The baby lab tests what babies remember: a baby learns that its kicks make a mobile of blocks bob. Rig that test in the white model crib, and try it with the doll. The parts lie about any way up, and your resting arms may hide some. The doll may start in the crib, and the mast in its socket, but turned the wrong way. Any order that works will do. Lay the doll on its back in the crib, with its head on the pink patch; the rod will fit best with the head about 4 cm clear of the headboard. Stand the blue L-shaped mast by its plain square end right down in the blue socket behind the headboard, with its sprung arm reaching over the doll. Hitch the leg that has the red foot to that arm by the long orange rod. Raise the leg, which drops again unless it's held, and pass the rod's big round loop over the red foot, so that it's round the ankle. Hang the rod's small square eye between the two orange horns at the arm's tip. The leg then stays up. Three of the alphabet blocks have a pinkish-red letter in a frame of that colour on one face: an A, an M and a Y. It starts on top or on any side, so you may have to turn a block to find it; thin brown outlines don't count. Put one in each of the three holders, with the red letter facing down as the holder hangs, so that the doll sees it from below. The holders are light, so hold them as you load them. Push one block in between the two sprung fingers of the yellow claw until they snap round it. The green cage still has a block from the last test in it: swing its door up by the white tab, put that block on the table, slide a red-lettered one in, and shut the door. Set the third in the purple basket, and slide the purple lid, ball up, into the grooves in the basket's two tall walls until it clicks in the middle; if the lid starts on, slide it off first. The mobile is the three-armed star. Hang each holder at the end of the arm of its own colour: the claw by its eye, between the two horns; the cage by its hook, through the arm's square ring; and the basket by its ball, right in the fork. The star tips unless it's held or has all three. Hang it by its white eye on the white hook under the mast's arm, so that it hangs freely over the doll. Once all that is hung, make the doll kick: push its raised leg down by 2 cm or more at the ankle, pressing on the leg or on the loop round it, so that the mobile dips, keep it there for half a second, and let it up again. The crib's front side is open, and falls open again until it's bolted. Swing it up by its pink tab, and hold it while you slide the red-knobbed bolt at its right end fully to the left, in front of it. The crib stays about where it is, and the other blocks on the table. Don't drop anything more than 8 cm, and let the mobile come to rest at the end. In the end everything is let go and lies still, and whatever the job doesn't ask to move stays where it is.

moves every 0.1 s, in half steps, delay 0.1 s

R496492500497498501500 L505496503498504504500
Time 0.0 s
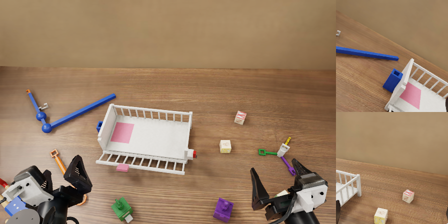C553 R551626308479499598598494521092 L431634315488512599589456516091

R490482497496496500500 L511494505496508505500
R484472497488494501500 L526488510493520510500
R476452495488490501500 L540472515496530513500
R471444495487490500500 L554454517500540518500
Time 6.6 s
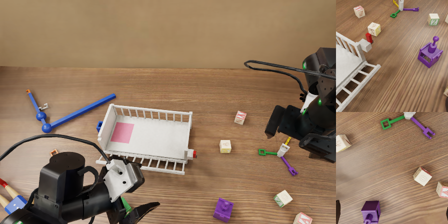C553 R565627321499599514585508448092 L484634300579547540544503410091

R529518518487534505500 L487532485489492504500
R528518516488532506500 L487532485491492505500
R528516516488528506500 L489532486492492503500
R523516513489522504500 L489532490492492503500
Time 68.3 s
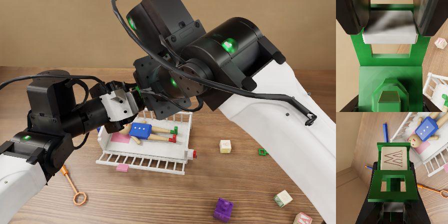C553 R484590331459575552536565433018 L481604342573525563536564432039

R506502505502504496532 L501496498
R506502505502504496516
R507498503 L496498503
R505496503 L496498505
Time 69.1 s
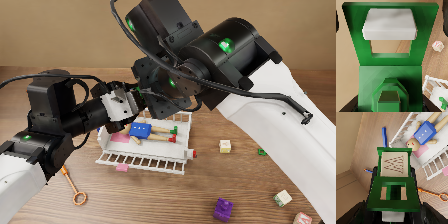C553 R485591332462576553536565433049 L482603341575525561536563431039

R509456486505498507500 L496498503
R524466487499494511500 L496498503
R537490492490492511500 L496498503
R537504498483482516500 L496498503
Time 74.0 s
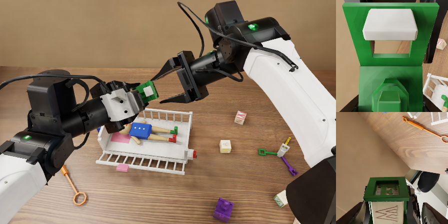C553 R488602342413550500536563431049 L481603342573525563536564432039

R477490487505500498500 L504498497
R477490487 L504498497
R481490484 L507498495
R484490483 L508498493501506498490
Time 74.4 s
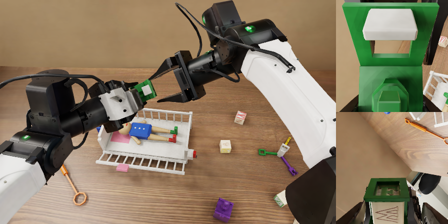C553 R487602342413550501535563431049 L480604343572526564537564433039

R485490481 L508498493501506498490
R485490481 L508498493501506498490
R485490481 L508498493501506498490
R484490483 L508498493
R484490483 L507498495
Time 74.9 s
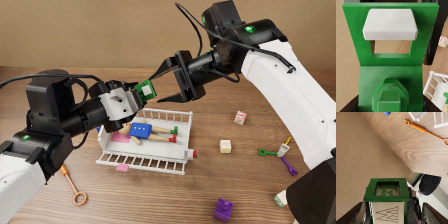C553 R487602342414551503535563431049 L480603343572525564537564433039

R484490483 L507498495
R484490483501494503500 L507498495
R484492483500494504500 L507498495
R484492483500494504500 L507498495
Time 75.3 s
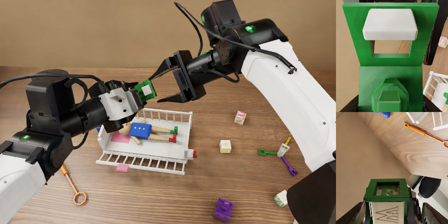C553 R487602342415552504535563431049 L480603343572525564537564433039

R484492483500494504495 L507498495
R484490483500494504495 L507498495
R484492483500494504495 L507498495
R485494481498492504495 L506500496
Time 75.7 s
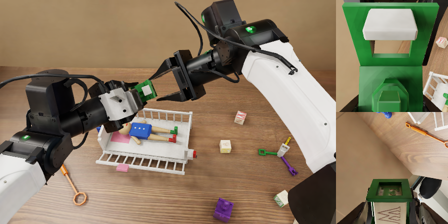C553 R487601343414551505535564432044 L481603342573525564537564433039

R485494481498492504495 L504500495
R485494481498492504495 L504500495
R485496481498492504495 L504500497
R484498483496492503495
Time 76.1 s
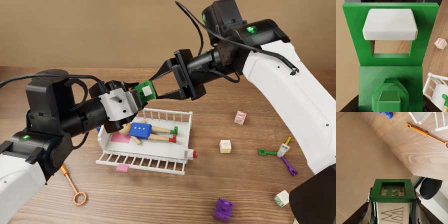C553 R487601343414551505534565432036 L481603342574525563536564432039

R484498483496492503495
R484498483496492503495
R484500483496492503495
R484500483496492503495
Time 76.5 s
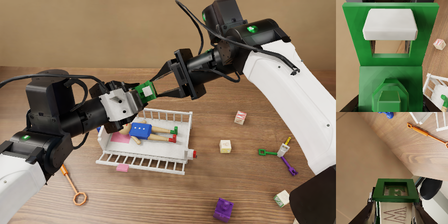C553 R487600343414551506534565432031 L481603342574525562536564432039

R484500483496492503495
R484502483496492503495
R484502483496492503495
R485502481495492502495
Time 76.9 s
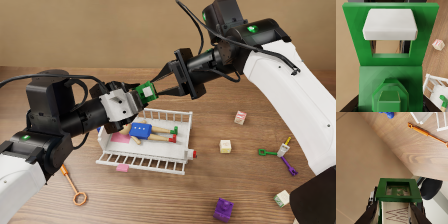C553 R487600342414551506534565433024 L481603341575525562535563431039

R484504483495492502495
R484502483496492503495
R485502486496494503500
R485504486496494503500
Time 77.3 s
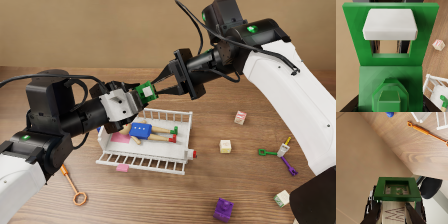C553 R486600342414551505534565433019 L481603341575525562535564431039

R486504484495494502500
R486506484496492500500
R486508484496492500500
R486506484496492500500
R485506486496492500500
R485506486496492500500
R485506486496492503500
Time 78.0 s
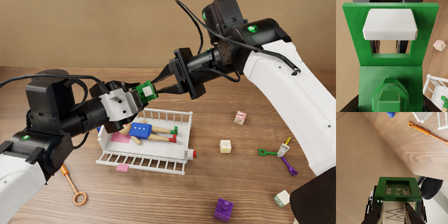C553 R486599342414551506534566433018 L481603341575525562535564432039

R485506486496492503500
R486508484495492502500
R486508484495492502500
R486508484495492502500
R493500488496494503534
R502492492498494504534
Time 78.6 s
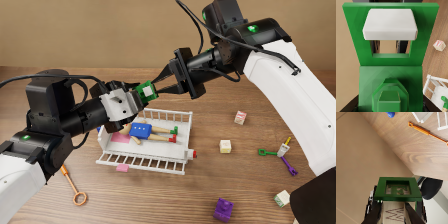C553 R486599342414551506534566433035 L481603342574524562536565432039

R509490491496494503517 L500504500
R518486500 L489512504495496502490
R521480508505498504500 L487514509494492504490
R522480510506498505500 L487512509495494502490
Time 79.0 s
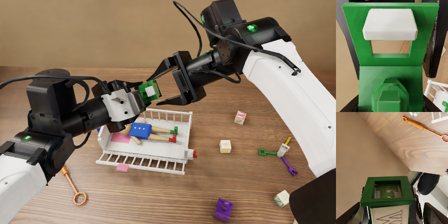C553 R486599339414551501537563432051 L483602340576523560534565432039

R525482512 L489508508496494503490
R524480514 L489506508497494501490
R521482512505500504500 L491504509499494502490
R519488511 L492502507
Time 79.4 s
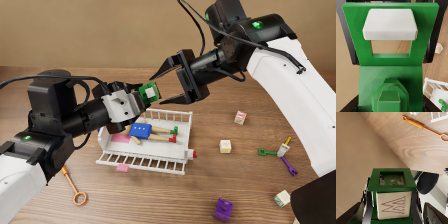C553 R488598339414551501537563432051 L483603341576524561534564431039

R516490512 L495502506
R514490511 L496502503
R513490511
R513490511
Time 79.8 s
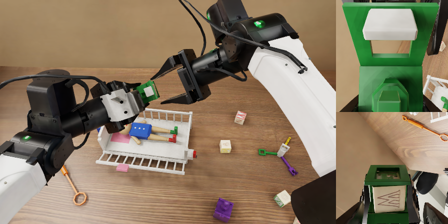C553 R489598339414551501537564432051 L482603341575525562535564432039

R514490511
R511490510
R505494507
R500500504
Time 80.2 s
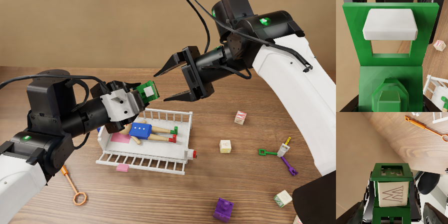C553 R490596340413550502536565433051 L482603341574525562535564432039

R498504504
R500504504
hold
hold
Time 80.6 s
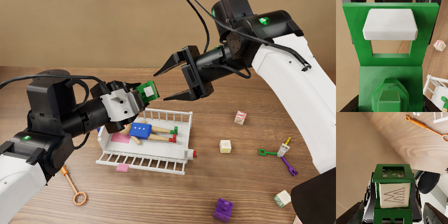C553 R490597340413550502536565433051 L482603341574525562535564432039

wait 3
R495504496498500499500
R493508492
R489512490496498498500
R486514493
R481514493498500499500
R480514495
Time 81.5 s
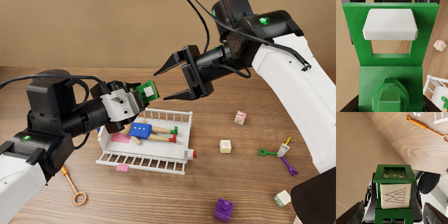C553 R490597341413549503535566434051 L482603341574525562535564432039

R483516489
R489510490
R492510489
R492510489
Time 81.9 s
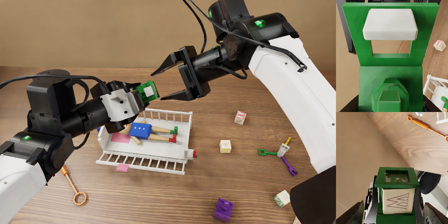C553 R488598341413549502535566433051 L482603341574525562535564432039

R492510489
R495504491
R498498495
R502494496
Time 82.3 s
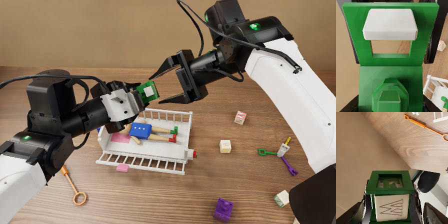C553 R487600340413550501536564432051 L482603341574525562535564432039

R502492496
R502490496
R502490496
R502492496
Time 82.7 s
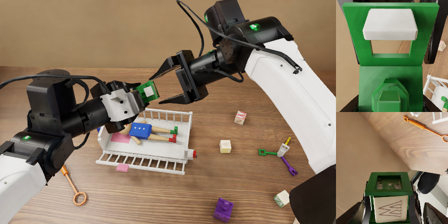C553 R488599340413550501536564432051 L482603341574525562535564432039

R501496498
hold
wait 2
R496506500
R491510500
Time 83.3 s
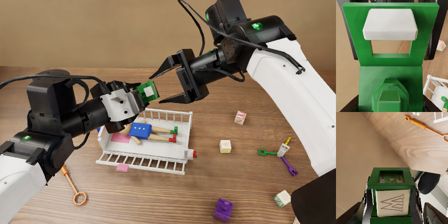C553 R488599340413550502536565433051 L482603341574525562535564432039

R491508500
R489506499
R488504503
R486504502
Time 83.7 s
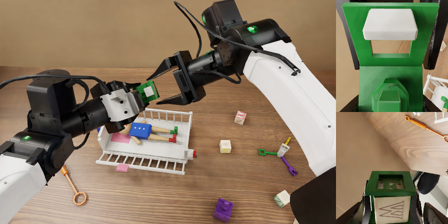C553 R486600340413550501536565433051 L482603341574525562535564432039

R490504502
R496506505
R499506506
R500506504
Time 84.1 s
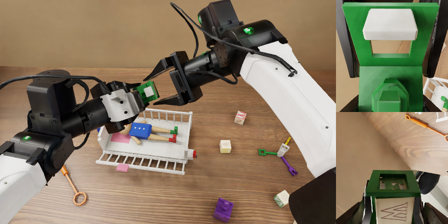C553 R484600339413550501536565433051 L482603341574525562535564432039

R500506504
R500506504
R500506504
R500506504
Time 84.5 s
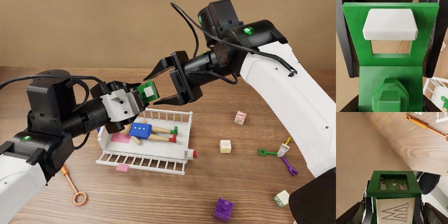C553 R484600339413550502536565433051 L482603341574525562535564432039

R500506504
R501504503
R501504503
R501504503
R501504503
R501504503
R499504502
R499504502
R501504503
R499504502
R499504502
R499504502
R499504502
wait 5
R497502501
hold
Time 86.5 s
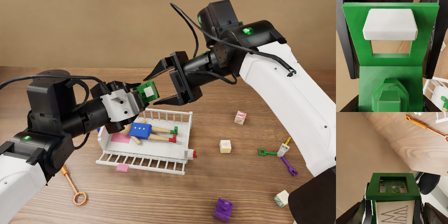C553 R484600340413550502536565433051 L482603341574525562535564432039

hold
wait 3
R498500499500500500495
R498500499502500501495
R498502499500500500495
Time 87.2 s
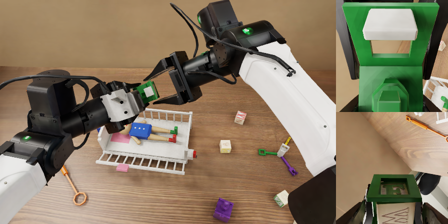C553 R484601340413550502536565433047 L482603341574525562535564432039

R500500496500500500495
R500496496500500500495
R500496496500500500495
R501494498502500501495
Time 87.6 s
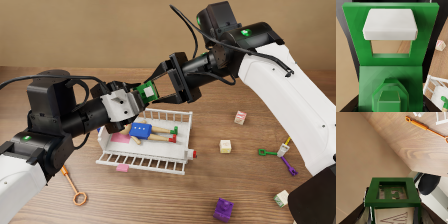C553 R484601340413550502536564432040 L482603341574525562535564432039

R501494498502500501495
R501494498502500501495
R501494498502500501495
R502496496502500501495
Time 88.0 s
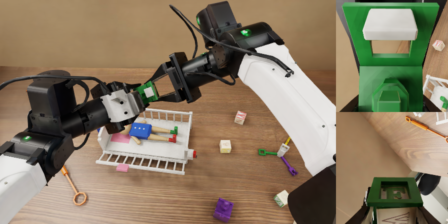C553 R484601340413550502536565433034 L482603341575525562535564432039

R502496496500500500495 L499496502
R502496496500498500495 L499496502
R501494498502498501495 L501496503
R501492498502500501495 L501496503
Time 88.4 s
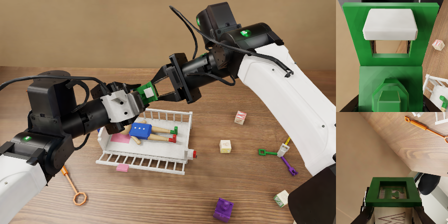C553 R484601340413550502536564432030 L482604341575525562535564432039

R500492500504500502495 L501494503
R500492500502500501508 L501496503
R500492500 L501494503
R500492500 L501496503
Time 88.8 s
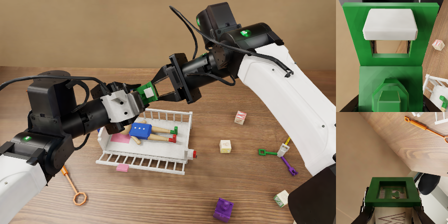C553 R484601340413550502536564432030 L482604341575525562535564432039

R500492500 L501496503
R500492500 L499496502
R500492500 L499496502
R500492500 L499496502
R500494500 L499496502
R500496500 L499496502
R500496500 L499496502
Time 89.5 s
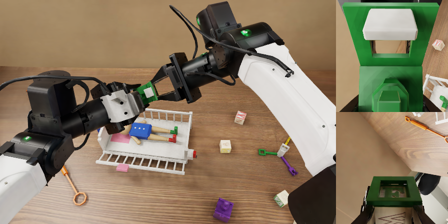C553 R484601340413550502536564432030 L482603341575525562535564432039

R501496498 L499496502
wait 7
R507494503501500503500
R515488505
R520486505
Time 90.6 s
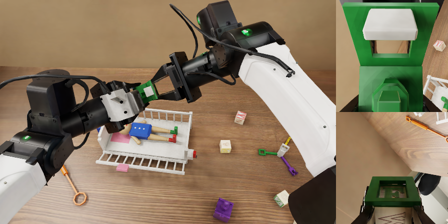C553 R484600340413550502536564432030 L482603341575524562535564432039

R522480504
R524482505
R524482505
R522482504505498504500 L499504502
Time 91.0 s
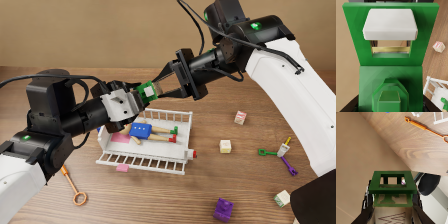C553 R488598340414551503536564432030 L482602341575524561535564432039

R522482506505498504500
R530478506505498504500
R539470508505498504500
R546498498499500497500
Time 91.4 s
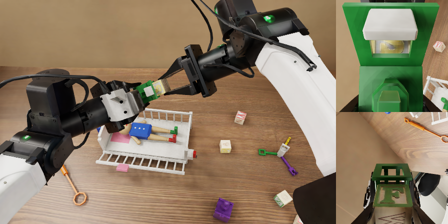C553 R493594339414551503535564432030 L482603342574525562535565432039

R549536490491504491500
R546560487486506487500
R550572484485508480500
R555578487488512474500
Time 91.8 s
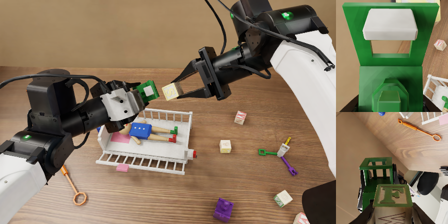C553 R500598336416554502537559428030 L482603342574525562535564432039

R557582492490514471500
R561588494489516468500
R562592497490516466500
R563590499492516467500
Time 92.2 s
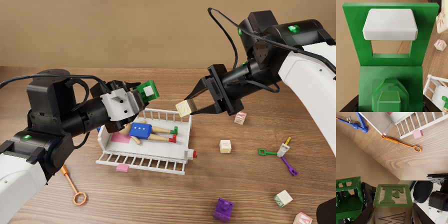C553 R508608332424565504539550423030 L482603342574525562535564432039

R565592498490516466500
R567592495491518464500
R565590494491516464500
R566590492489518463500
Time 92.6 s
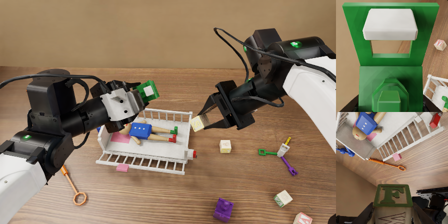C553 R516619330436576506541541418030 L482603342574525562535564432039

R568592493486520464500
R569590491486520464500
R571590490486520464500
R572592488486520464500
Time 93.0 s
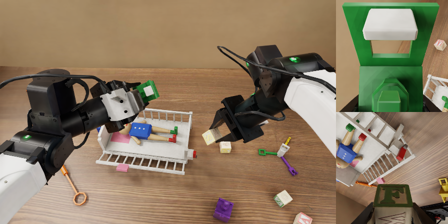C553 R524630328448585506541531414030 L482603342574525562535564432039

R571588488486520464500
R571590486484520464500
R574590485485522462500
R572584484486520464500
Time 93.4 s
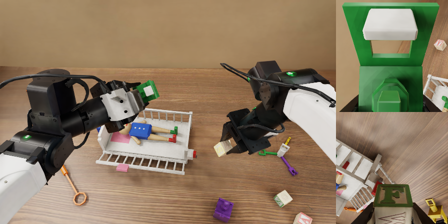C553 R532642326462592504539520410030 L482603342574525562535564432039

R575584483487522463500
R579584485488522461500
R565568485487518467500
R564566487489518468500
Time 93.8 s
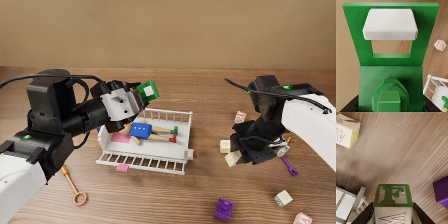C553 R540651324476597503534511407030 L482603342574525562535564432039

R565570489489518468500
R566576483485520466500
R562574481484518468500
R551566482485514475500
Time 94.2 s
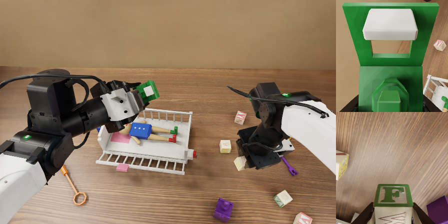C553 R546657323489599504529507405030 L482603342574525562535564432039

R545564482484512479500
R539562483485512481500
R535560483486510482500
R531558482487510485500
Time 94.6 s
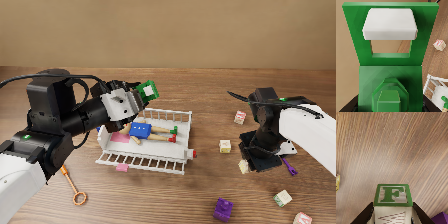C553 R549661323494600503527505404030 L482603342574525562535564432039

R528556483488508488500
R526556484487508489500
R525556485487508489500
R521554488489506490500
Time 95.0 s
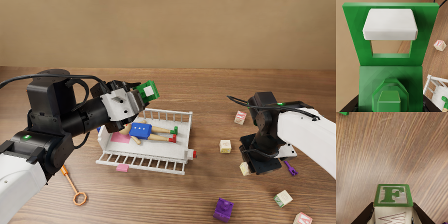C553 R550664324495600504526505404030 L482603342574525562535564432039

R521550488489506490500
R521546484488506492500
R520542481488506492500
R520540481486506491500
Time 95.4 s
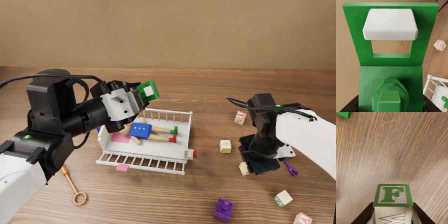C553 R550665324495600505526506404030 L482603342574525562535564432039

R520538481486506491500
R519538483488506492500
R517530484490504493500
R512516490494504495500
